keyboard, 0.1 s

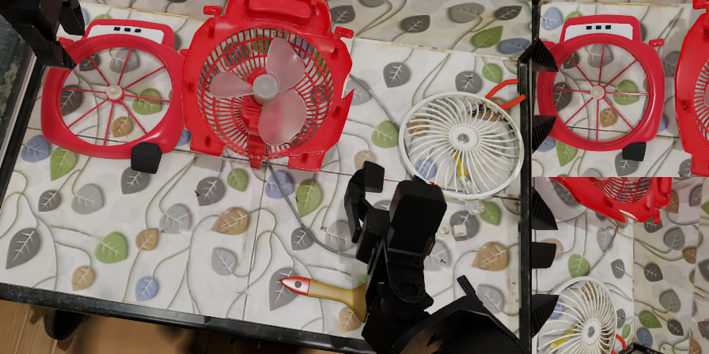R 173 688 221, 13 54 83, 99 1 -17, 66. L -273 620 394, 0 100 -1, -12 -1 -99, 46. Camera 776, 0 95 31, 100 0 0

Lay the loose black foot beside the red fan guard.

R> a2 f2
